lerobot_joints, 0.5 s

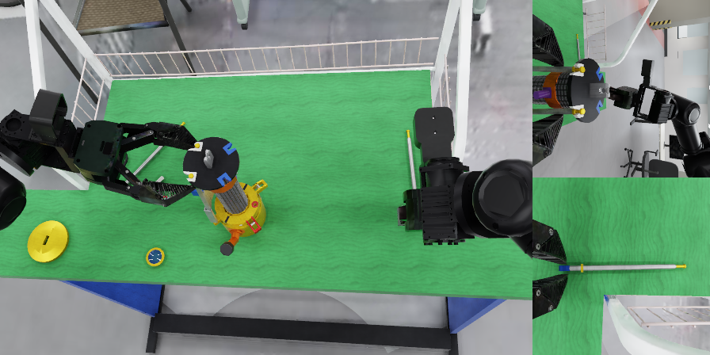R joints -48 -63 66 -99 -121 50 -52, 440 -289 48, 25 2 -97, 8 -100 0, 15. L joints -28 43 -38 -94 36 9 -65, 442 36 217, -4 -96 -26, -100 5 0, 57. Camera 160 -200 874, 38 19 -91, 10 -98 -16
{"right_j1.pos": -47.8, "right_j2.pos": -62.7, "right_j3.pos": 66.0, "right_j4.pos": -99.3, "right_j5.pos": -120.7, "right_j6.pos": 49.8, "right_j7.pos": -51.7, "right_grip.pos": 16, "left_j1.pos": -27.6, "left_j2.pos": 43.3, "left_j3.pos": -38.0, "left_j4.pos": -94.2, "left_j5.pos": 35.6, "left_j6.pos": 8.9, "left_j7.pos": -65.4, "left_grip.pos": 61}

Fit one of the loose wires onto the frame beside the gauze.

{"right_j1.pos": -47.3, "right_j2.pos": -61.9, "right_j3.pos": 66.4, "right_j4.pos": -98.5, "right_j5.pos": -119.6, "right_j6.pos": 49.5, "right_j7.pos": -50.9, "right_grip.pos": 16, "left_j1.pos": -27.6, "left_j2.pos": 43.3, "left_j3.pos": -38.0, "left_j4.pos": -94.2, "left_j5.pos": 35.6, "left_j6.pos": 8.9, "left_j7.pos": -65.4, "left_grip.pos": 17}
